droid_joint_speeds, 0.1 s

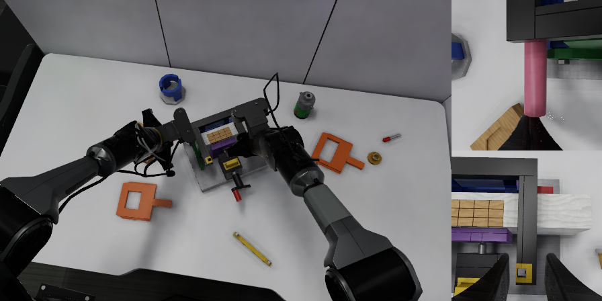R joints 32 118 -88 0 36 -2, 442 -45 128, 42 27 -87, 53 -85 -1, 27. L joints -24 111 -70 22 28 20, 430 160 84, 45 -1 -89, -78 -49 -39, 0. Camera 101 -46 870, 38 6 -92, 16 -99 0

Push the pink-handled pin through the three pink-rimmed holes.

[0.00, 0.00, 0.00, 0.00, 0.00, 0.00, 0.74, 0.00, 0.00, 0.00, 0.00, 0.00, 0.00, 1.00]
